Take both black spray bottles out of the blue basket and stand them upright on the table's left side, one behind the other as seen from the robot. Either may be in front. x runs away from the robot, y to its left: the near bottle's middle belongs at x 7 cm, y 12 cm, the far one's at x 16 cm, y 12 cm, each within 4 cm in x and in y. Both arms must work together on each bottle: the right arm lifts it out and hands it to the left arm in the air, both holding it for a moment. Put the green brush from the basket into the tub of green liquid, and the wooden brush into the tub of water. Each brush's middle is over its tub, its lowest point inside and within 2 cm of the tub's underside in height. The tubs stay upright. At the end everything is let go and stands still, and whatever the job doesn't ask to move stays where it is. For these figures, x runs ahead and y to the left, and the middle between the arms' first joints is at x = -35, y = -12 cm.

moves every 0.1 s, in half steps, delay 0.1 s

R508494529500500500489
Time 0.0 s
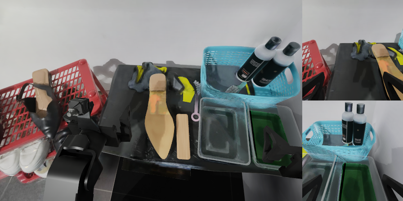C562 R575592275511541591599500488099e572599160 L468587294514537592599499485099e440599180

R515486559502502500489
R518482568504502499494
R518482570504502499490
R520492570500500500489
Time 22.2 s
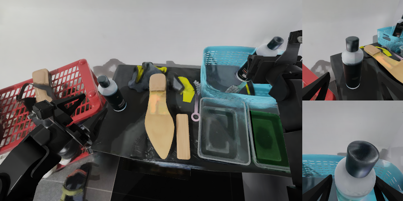C562 R579593333507539592600500492048e577584212 L457587296554519582583501445080e409587183

R501486506502500500482 L498490498
R501486506504500499483 L498490498
R501488506504500499484 L498494500
R501490504502500500484
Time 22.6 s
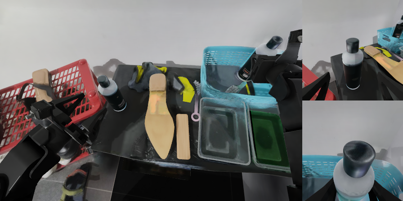C562 R579593333508539592600500492046e577584212 L456586296554518582583501445080e409587183

R501490504
R500490502
R500496500
hold
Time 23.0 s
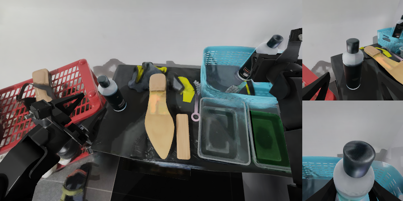C562 R579592333508538592600500492046e578584212 L456586296554518582583501445080e409587183

hold
R498468500 L525488492500506500500
R496438499 L552478482498514500500
R494404503506500499490 L572468479500518500500
R497414507510500499490 L555478486502514500500
R482422501510500501490 L557472490503514495500
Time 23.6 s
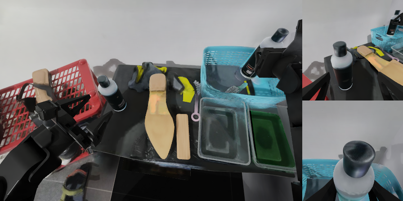C562 R578582334508539592600499492046e577583213 L464584292560521578579501439080e409587184

R468436488 L567470488502516498500
R458426486 L582462482502520498500
R458442492506496499490 L561468489503514495500
R446448488506488499490 L564472493503514495500
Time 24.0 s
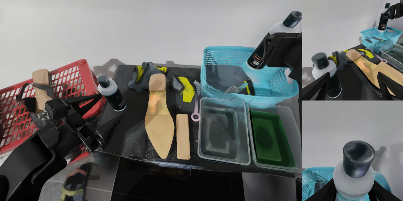C562 R574572331508540591600499492046e576582215 L474579290567522571573501431080e410588189

R442454476504484499490 L574478495499518496500
R431446470506482501490 L592466495501524494500
R450468477504488501490 L563472499503516495500
R448490473502484502490e506510485 L562482509504516497500
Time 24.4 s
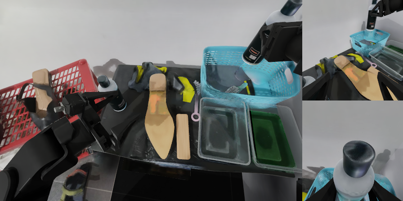C562 R566563328501537593600498500046e576583215 L484575289574521564565501424080e413588195

R442508464498478502490e513512476 L575488515500520498500
R437508457500474498490 L589486526499524496500
R453510456500476500490 L582494535497522496500
R452510459500474500490 L576508539496522499500
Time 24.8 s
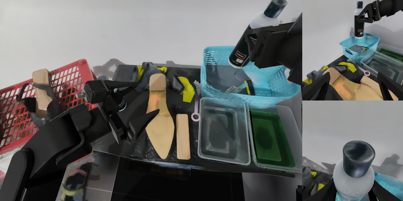C562 R555562323484538591598500517046e577584213 L497572291583520553553502415080e417587206

R450510459500474498490 L577508543496522499500
R449512457500474498490 L577506545496522499500
R449512457498474500490 L577508545496522499500
R454514458498478500490 L573508542496520499500
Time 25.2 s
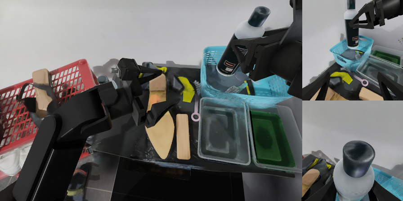C562 R544562316466538586593499537046e579585210 L511572300590520537538502407080e423583221

R472512472500486500490 L551510531494512499500
R485512480498494500490 L544510524496510499495
R496512488 L545510518496512499495
R496512488 L548506521496512501500
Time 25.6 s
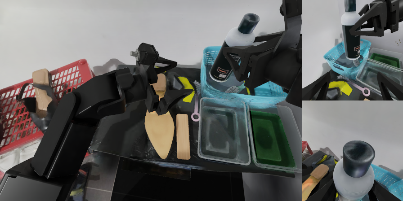C562 R541563314462538585591499541046e579585209 L516573303593520531532500405076e428580229

R494510489 L543500518498510500500
R494510489 L537504515498508500500
R497510492 L532508512498508500500
R497506494 L532506510498506500500
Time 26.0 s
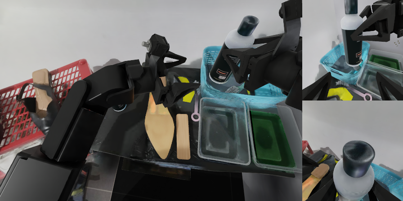C562 R541564313462538584591500541046e579585209 L521572306595520526527500404076e431577234

L532504512498506502500
L533502507498508500500
L532502510498506500500
L525502506
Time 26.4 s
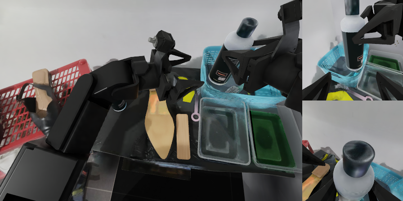C562 R541564313462538584591500541046e579586208 L523572308595520524524500403076e433576237

L520504501
L520504499
L520504499
L520504499
L520502499
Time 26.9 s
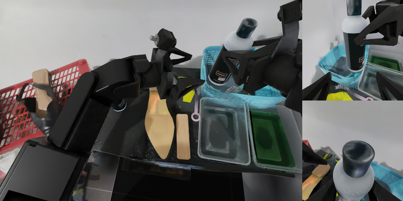C562 R541564313462538584591500541046e579586208 L524573308595520523524500403076e434575238

L516498498
L506498501
hold
hold
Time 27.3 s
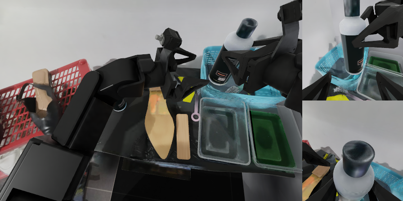C562 R541564313462538584591500541046e579586208 L526573308595520523523499403076e435575239

hold
hold
L527506504
L548512509
L558510508
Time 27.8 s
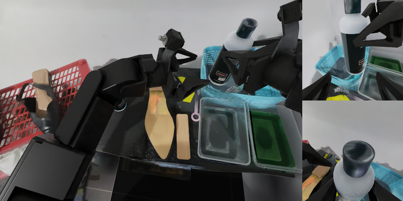C562 R541564313462538584591500541046e579586208 L532574309595520522522500403076e438575240

L533506505
L520508509
L518510510
L525508506
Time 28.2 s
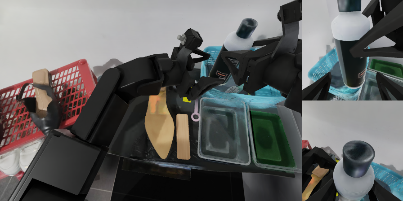C562 R541564313462538584591500541046e579586208 L537576310595520522522500403076e443574242

L523504503
L515504506
L511506506
L513504504
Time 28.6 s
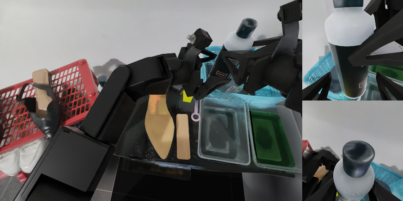C562 R541564313462538584591500541046e579586208 L540576311595520522522500403076e446573243

L515504504
L515502504
L507502503500500500460
L500500502500500500460
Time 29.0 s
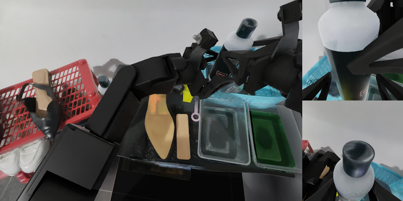C562 R541564313462538584591500541046e579586208 L543577311596520522522500402062e448573244

L498502502500500500468
L498502502500500500483
L498502500500500500484
L498502500500498502484
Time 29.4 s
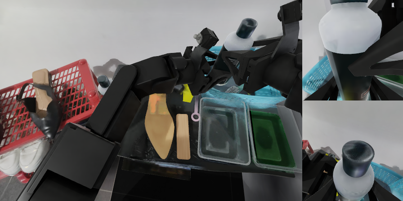C562 R541564313462538584591500541046e579586208 L543577311596520522522500403046e448572244

hold
hold
hold
hold
